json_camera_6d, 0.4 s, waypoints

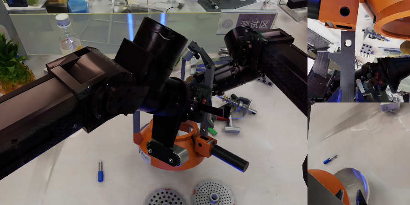R 58 -12 609, -85 35 40, 27 -38 89, 14. L 92 3 473, 65 13 75, -71 -24 66, 13. Camera 604, 0 -65 -76
{"right": {"position": [0.058, -0.012, 0.609], "rotation": [-0.461, -0.858, -0.229, 0.267, -0.380, 0.886], "gripper": 0.014}, "left": {"position": [0.092, 0.003, 0.473], "rotation": [-0.266, 0.962, 0.066, -0.709, -0.241, 0.662], "gripper": 0.013}}

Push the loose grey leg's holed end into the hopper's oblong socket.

{"right": {"position": [0.058, -0.012, 0.610], "rotation": [-0.460, -0.858, -0.230, 0.267, -0.381, 0.885], "gripper": 0.000}, "left": {"position": [0.093, 0.015, 0.471], "rotation": [-0.260, 0.950, 0.173, -0.698, -0.309, 0.646], "gripper": 0.000}}
